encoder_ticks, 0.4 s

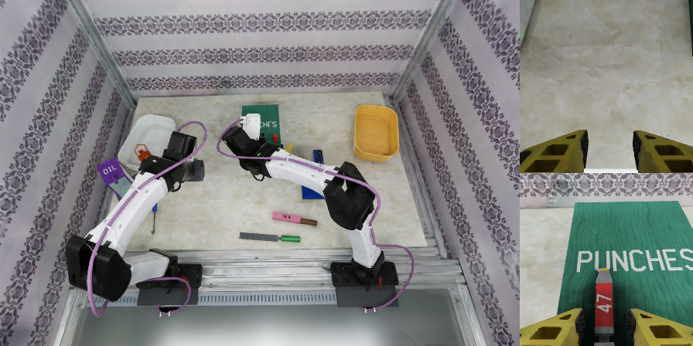R joints 52 117 94 -20 43 32, 420 41 179, 86 -1 -50, -1 -100 1, 30. L joints -20 71 59 -48 -9 -17, 296 230 170, 52 0 -86, 0 -100 0, 31. Camera -162 3 957, 49 1 -87, -1 -100 -2
2639,3382,3116,1823,2534,2417,30,1816,2857,2717,1500,1944,1853,31

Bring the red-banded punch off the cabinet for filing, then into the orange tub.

2630,3397,3121,1842,2522,2416,30,1816,2857,2717,1500,1944,1853,31
